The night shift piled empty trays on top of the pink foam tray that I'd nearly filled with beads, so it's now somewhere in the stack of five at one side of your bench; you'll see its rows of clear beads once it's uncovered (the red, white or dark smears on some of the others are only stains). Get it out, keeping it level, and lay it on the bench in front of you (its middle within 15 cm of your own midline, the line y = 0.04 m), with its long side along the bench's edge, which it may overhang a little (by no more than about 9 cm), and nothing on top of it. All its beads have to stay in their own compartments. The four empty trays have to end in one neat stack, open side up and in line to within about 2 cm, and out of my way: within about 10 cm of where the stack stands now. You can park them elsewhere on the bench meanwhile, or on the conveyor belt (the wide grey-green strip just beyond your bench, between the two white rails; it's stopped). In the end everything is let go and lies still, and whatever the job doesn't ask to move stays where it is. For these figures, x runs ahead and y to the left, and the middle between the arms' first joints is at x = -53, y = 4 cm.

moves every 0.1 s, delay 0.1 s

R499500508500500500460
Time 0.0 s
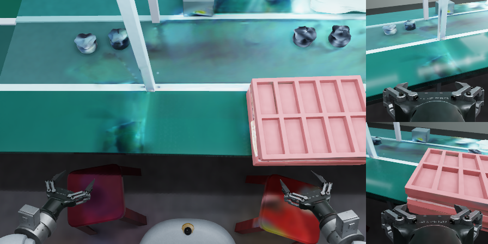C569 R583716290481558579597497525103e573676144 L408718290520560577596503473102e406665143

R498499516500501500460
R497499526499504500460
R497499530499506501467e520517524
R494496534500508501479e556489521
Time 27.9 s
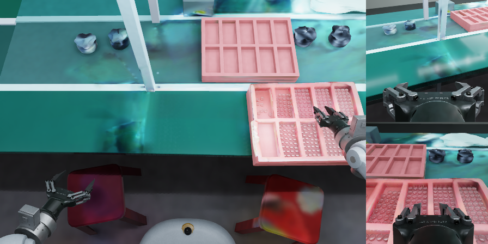C569 R621728354499561579600500501040e636639216 L408718290520560577596503473102e406665143

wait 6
R501508500
R501515501
R502522501
R501520501
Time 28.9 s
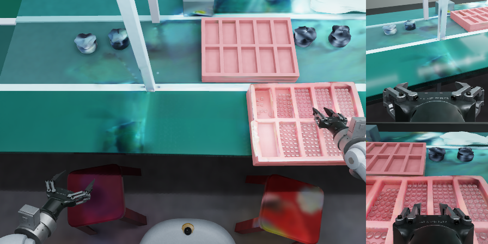C569 R621731354499561579600500501040e636640217 L408718290520560577596503473102e406665143

R502515500
R501507500500500500461
R501502501500500499461
R500500501500500499472
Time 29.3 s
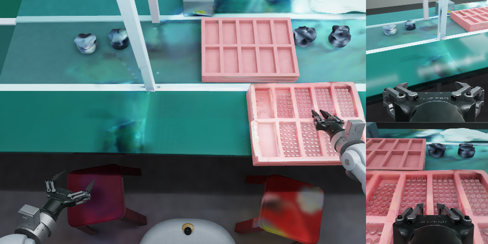C569 R621736354499561579600500501022e635642218 L408718290520560577596503473102e406665143

R500500501500500500486
R500500501500500500486
R500500501500500500486
R500496501
R500492501
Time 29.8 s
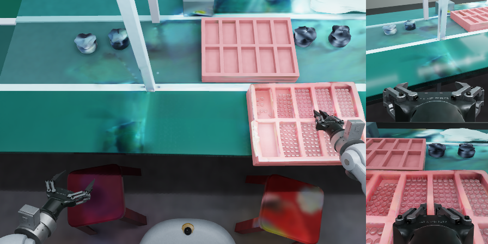C569 R621736354499561579600500501016e635642218 L408718290520560577596503473102e406665143

R500486500
R500480502
R501482504
R501488505
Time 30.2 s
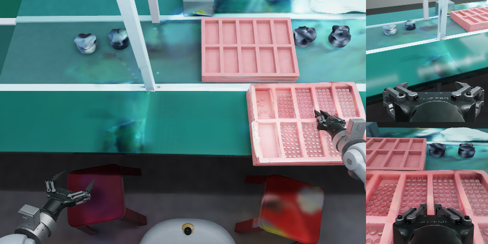C569 R621733353499563578600500501016e636641217 L408718290520560577596503473102e406665143

R501494503
R501495503
R501495503
R501494503
R501495502
R501496501
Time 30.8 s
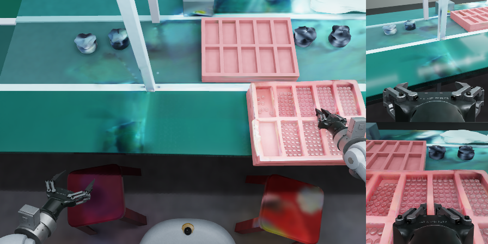C569 R621732354499562579600500501016e636640217 L408718290520560577596503473102e406665143

hold
hold
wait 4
R497494500
R493488500
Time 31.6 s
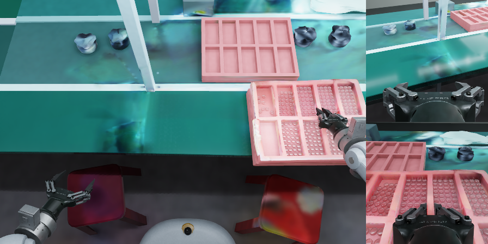C569 R621731354499562579600500501016e636640217 L408718290520560577596503473102e406665143

R480488500
R469493499
R461498498
R459500498
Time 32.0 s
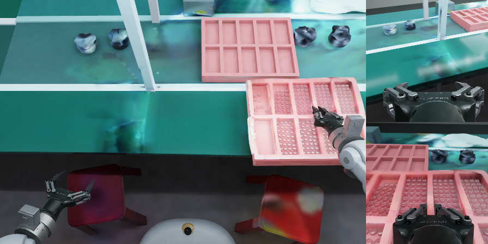C569 R614727354500561579600499500016e636639217 L408718290520560577596503473102e406665143

R459500498
R459501498
R459502498
R460502497
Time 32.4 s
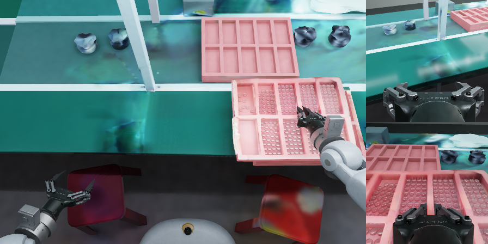C569 R600726354500561579600499500016e635643219 L408718290520560577596503473102e406665143

R459503497e494522507
R459504497e493524508
R459503497
R460503497
